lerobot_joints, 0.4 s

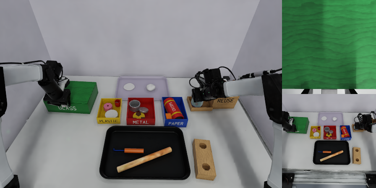R joints 13 117 76 -5 7 0, 521 -292 72, 69 5 -72, -16 98 -9, 61. L joints -4 114 85 -44 1 0, 438 378 74, 28 -2 -96, -6 -100 0, 44. Camera -169 5 677, 75 0 -66, 1 -100 1
{"right_j1.pos": 13.4, "right_j2.pos": 117.5, "right_j3.pos": 75.6, "right_j4.pos": -4.8, "right_j5.pos": 6.6, "right_j6.pos": 0.0, "right_grip.pos": 65, "left_j1.pos": -3.9, "left_j2.pos": 114.2, "left_j3.pos": 84.6, "left_j4.pos": -44.0, "left_j5.pos": 0.7, "left_j6.pos": -0.4, "left_grip.pos": 47}

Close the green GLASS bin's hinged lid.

{"right_j1.pos": 12.9, "right_j2.pos": 117.7, "right_j3.pos": 75.5, "right_j4.pos": -4.9, "right_j5.pos": 7.1, "right_j6.pos": 7.1, "right_grip.pos": 21, "left_j1.pos": -3.9, "left_j2.pos": 114.2, "left_j3.pos": 84.6, "left_j4.pos": -44.0, "left_j5.pos": 0.7, "left_j6.pos": -0.4, "left_grip.pos": 47}
